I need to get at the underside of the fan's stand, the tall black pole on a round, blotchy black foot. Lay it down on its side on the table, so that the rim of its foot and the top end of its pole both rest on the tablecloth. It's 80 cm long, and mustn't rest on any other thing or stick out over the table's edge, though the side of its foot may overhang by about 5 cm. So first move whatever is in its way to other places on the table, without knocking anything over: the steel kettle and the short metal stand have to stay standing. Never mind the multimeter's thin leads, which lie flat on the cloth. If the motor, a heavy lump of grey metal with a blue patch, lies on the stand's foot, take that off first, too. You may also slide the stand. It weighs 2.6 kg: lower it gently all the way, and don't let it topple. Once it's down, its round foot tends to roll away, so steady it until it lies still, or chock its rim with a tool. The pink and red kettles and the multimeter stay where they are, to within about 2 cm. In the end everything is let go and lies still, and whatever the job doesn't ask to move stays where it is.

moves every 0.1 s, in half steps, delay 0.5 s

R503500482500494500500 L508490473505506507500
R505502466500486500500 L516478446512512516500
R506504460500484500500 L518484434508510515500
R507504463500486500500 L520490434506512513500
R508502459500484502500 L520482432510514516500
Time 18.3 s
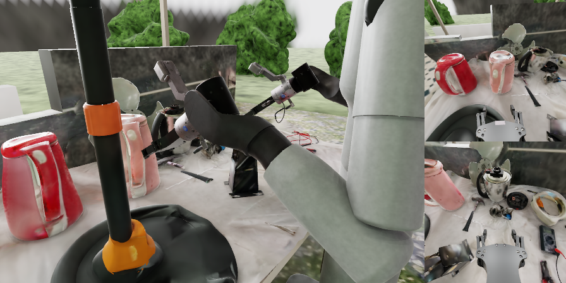C521 R529574500430561537546500589071e643562446 L461572411443559556571502570070e548562317

R508504461500486500500e541476522 L518488432508510515500
R510506461500486500500e539476526 L520488434508510515500
R508504459502484500500 L520484432510512516500
R508504461500486500500 L518488434508510513500
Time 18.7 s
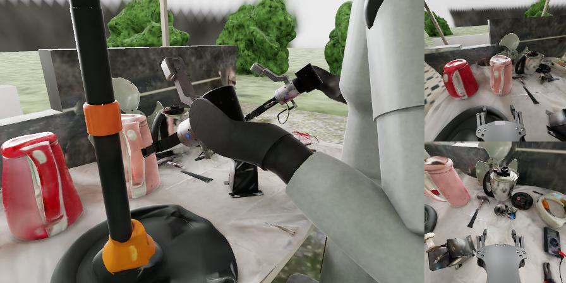C521 R529574494427560531539500592071e648560447 L464567402442548566576503565070e554555302

R508502461500484500500 L516490432508510513500
R508504459502484500500 L518486432510512516500e548456479
R508504461500486500500 L514488433508508513500
R508504459500484500500e525474522 L512490433510510512500
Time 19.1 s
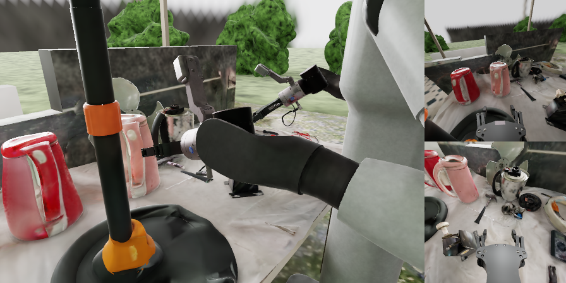C521 R531574486423559523529500596071e655556450 L468562390444534575582508557070e565544289

R508502457500484500500e526472526 L512486429512512514500
R510506461500486498500 L508490434510508514500
R508504459500484500500 L491500436515510510500
R509504453500482502500 L478506432519514507500
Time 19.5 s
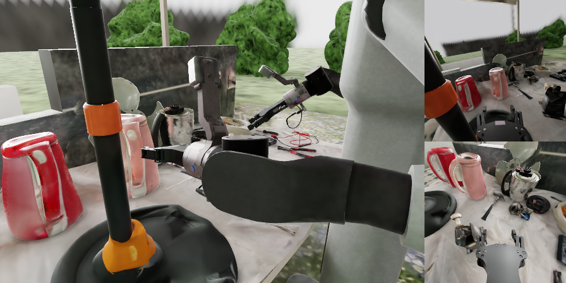C521 R532575478420559515518500598071e660553452 L472557378448521583585513550070e575536284

R507504463500486500500 L473508448514508504500
R509504465500488500500 L461518464514506500500
R507502463502486500500 L449526472519510495500
R508504461500486500500 L445530474517508494500
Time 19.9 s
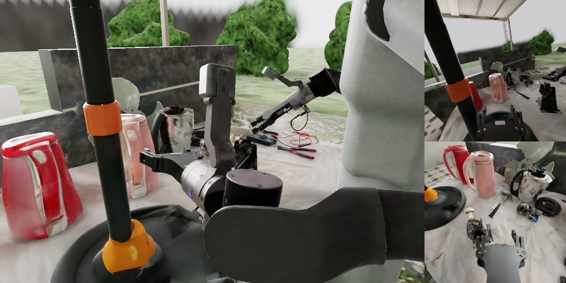C521 R533575470419559506508500600071e665548456 L475554365455508589588517543070e579533283

R503502476500490500500 L464518485508504497500
R505502481500492500500 L471516490507502497500
R505500481500492500500 L471516490509504495500
R505502481500494500500 L471516492509504495500e450498497
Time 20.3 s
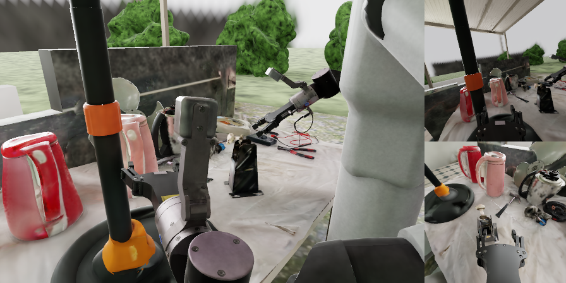C521 R535575462418558498497500600071e667545458 L469556355462495592592512538070e571537283

R502502484500494500500 L475510492507504497500e454490493
R502502486 L482514495502504498500
R501500490500496500500 L484510496504502499500
R501500490 L486506496
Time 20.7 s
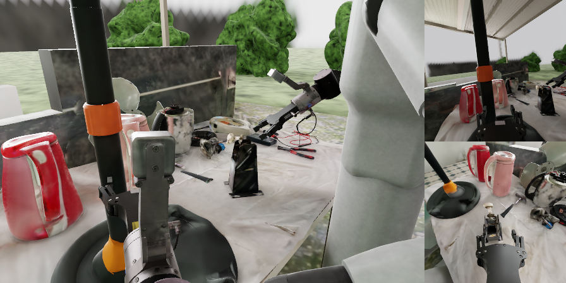C521 R536576457419558492490500600071e669543460 L462561352465489593593506536070e560541285

R501500490500496500500 L486506496502502498500e473488494
R501500490 L486504496504502499500e469486491
R501500490500496502500 L490510499
R501498492 L492506499
